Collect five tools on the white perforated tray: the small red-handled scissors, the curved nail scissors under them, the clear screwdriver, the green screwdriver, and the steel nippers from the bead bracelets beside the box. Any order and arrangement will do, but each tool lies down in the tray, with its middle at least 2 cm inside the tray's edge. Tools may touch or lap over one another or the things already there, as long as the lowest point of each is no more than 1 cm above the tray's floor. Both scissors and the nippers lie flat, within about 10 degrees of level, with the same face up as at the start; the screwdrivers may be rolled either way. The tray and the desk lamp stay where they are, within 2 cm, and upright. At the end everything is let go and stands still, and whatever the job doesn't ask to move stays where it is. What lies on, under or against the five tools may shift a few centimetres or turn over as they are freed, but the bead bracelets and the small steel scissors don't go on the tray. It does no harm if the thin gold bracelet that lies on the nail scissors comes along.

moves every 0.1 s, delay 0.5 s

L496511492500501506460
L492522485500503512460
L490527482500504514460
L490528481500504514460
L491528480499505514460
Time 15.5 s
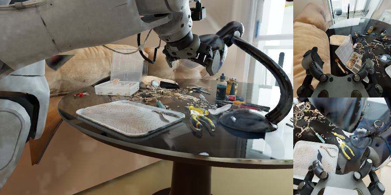C512 R536510389546559567582501443121e436498322 L449471539588525540541501409121e367500455

L491528481499505514468e472493503
L491527482499506513484e468491506
L490529481499507514494
L490529481499506514500
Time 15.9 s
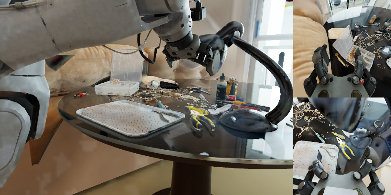C512 R536510389546559567582501443121e436498322 L445481532584541536537507407065e361499454

L490527480499506513500
L490527480499507513500e468484513
L490527480499507513500e464480518
L488529479499508514500
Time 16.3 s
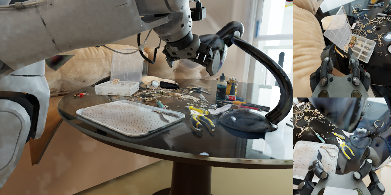C512 R536510389546559567582501443121e436498322 L442490526578555530529512405034e352497455

L489528478498507513500
L489526478498507512500e478481517
L489525478498507512500e475477522
L487527478498508513500
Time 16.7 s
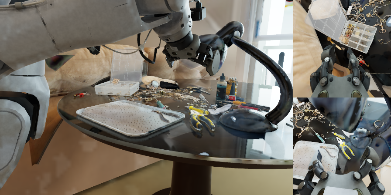C512 R536510389546559567582501443121e436498322 L438501519568569523518514403033e344493457

L488526477498508512500
L488525477498508511500e487481520
L488525478498508511500e487477526
L486526478498508512500
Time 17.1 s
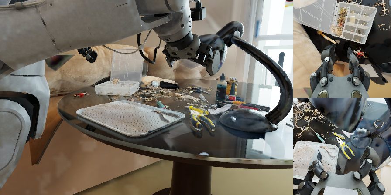C512 R536510389546559567582501443121e436498322 L433512511557581515507514401033e335487463

L487525477497508512500
L489521480498507510500e500485523
L492517484498506508500e499481526
L492515486499506507500
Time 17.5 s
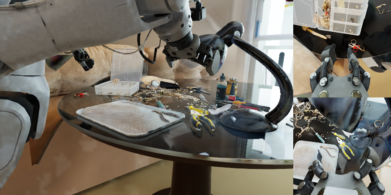C512 R536510389546559567582501443121e436498322 L429522502544590508494512401033e330480470

L496508493499503504500
L496507494499502503500e501487516
L496507494499502503500e501483520
L495507494499503504500
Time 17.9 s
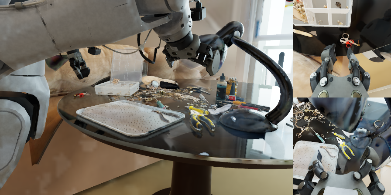C512 R536510389546559567582501443121e436498322 L424531493530595500483506402033e329475477

L497506495499503503500
L498506496500502502500e503491512
L498505495500502502500e503488514
L496505496500502503500
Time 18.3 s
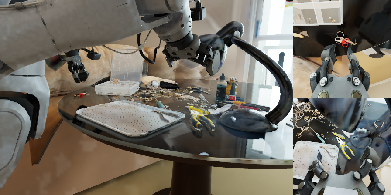C512 R536510389546559567582501443121e436498322 L422535489524597498478503402033e329471483

L498504496499501502500
L499503498
Le501494506
Le501494506
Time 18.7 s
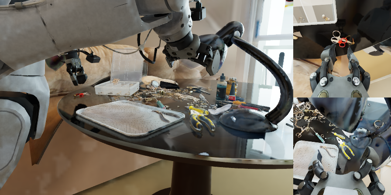C512 R536510389546559567582501443121e436498322 L421537487521598496475501403033e330468487

hold
hold
hold
L498509504
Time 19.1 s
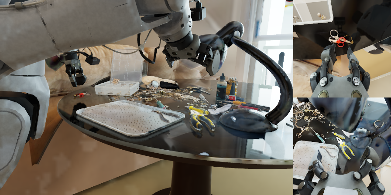C512 R536510389546559567582501443121e436498322 L420538486518598495474500404033e331467489

L496517507500501500500
L496519505
L498517501
L500512499e503501502
L501509500e503499504
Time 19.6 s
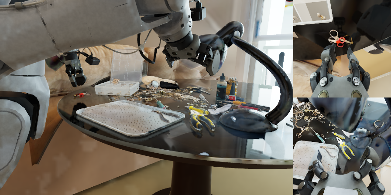C512 R536510389546559567582501443121e436498322 L421539486519598495473500404033e331466490

L501507500
L501505500
L502503500
L501503500
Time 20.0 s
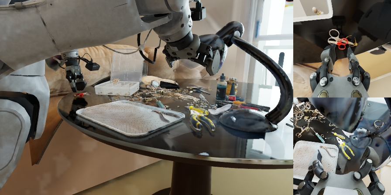C512 R536510389546559567582501443121e436498322 L420546487518598494473500404033e331467489

L501503500
L501502500
L501501500500501500487
L500501500500501500487e501497503
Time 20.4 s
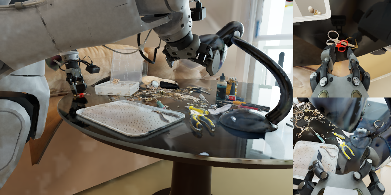C512 R536510389546559567582501443121e436498322 L420548488518598495473500404033e332467490

L500501499500500500492
hold
hold
hold
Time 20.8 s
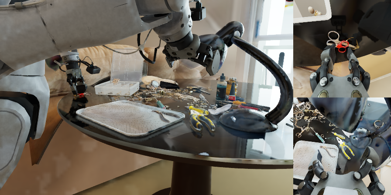C512 R536510389546559567582501443121e436498322 L420549488518598495472500404029e333468490

L499498500500500500490
L499496500
L499491500
L500487500
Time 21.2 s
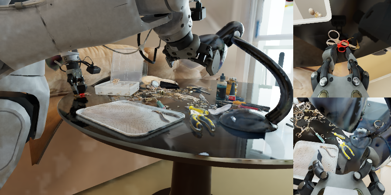C512 R536510389546559567582501443121e436498322 L421549488518598495472500404024e333467490

L501480500
L501474500
L502482501
L501494502e501493506
Le501495504
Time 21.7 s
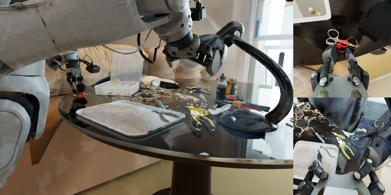C512 R536510389546559567582501443121e436498322 L420547487518598494472500404024e332466491

hold
L502498500
L502498500
hold
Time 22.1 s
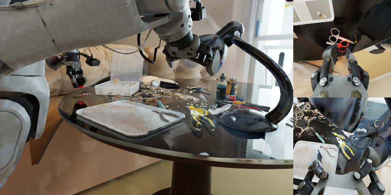C512 R536510389546559567582501443121e436498322 L420540487518598495472500404024e332463493

hold
hold
L509494490500501500490
L518490480500503500490
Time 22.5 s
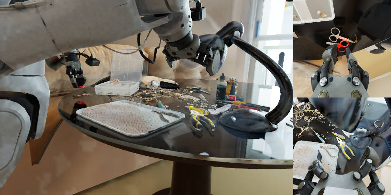C512 R536510389546559567582501443121e436498322 L420540488518598495472500404024e332462493

L526490473500504499490
L527493474500504499490e526520503
L527496472499505498490e528516505
L525498474500505499490
L525500474500504499490
L526500474500504499490e533515502
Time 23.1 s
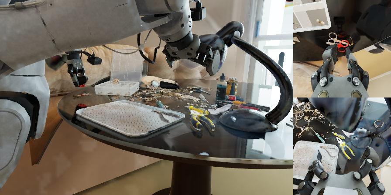C512 R536510389546559567582501443121e436498322 L424538483517598495470500405023e336467493

L525499474500504500490e535510505
L525498475500505500490
L526497474500505499490
L526497474500504500490e540498510
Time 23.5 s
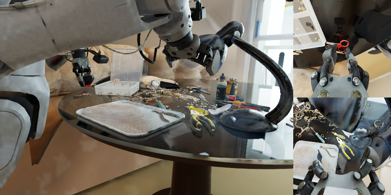C512 R536510389546559567582501443121e436498322 L434536472518598493464500407023e347475493

L525496475501505500490e544493513
L526496476501505499490
L526497475501505499490
L524498474501505500490e542493501
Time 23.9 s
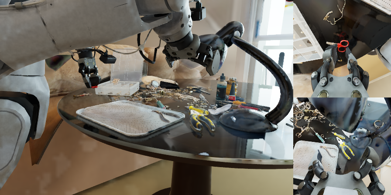C512 R536510389546559567582501443121e436498322 L445536461518598491459499409023e360481493

L524499475501505500490e542493499
L526500476501504500490
L525504474500503500490
L524508474500504500490
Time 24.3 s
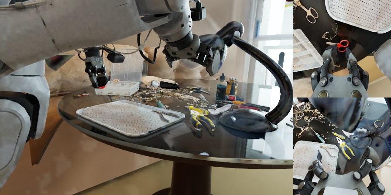C512 R536510389546559567582501443121e436498322 L456534449518598491453500412023e378480495

L522513476500503501490e534492491
L522515477500503500490e534489492
L519519485502503500490
L514522486
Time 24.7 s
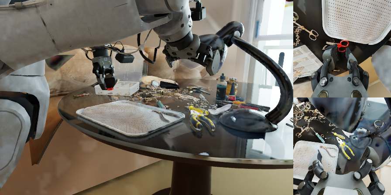C512 R536510389546559567582501443121e436498322 L465534440517598490449500414023e392479494

L508519491
L503516494e510493500
L501512498e509489505
L501507502
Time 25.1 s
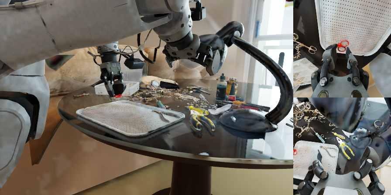C512 R536510389546559567582501443121e436498322 L474539431516598489445500416023e404478489

L501503501500501500514
L500501499500501500510
L500500500500500500507
hold
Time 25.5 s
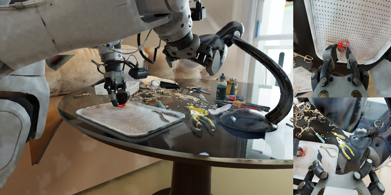C512 R536510389546559567582501443121e436498322 L477547427516598489445499416023e409478486

hold
hold
L501494500
L501488500
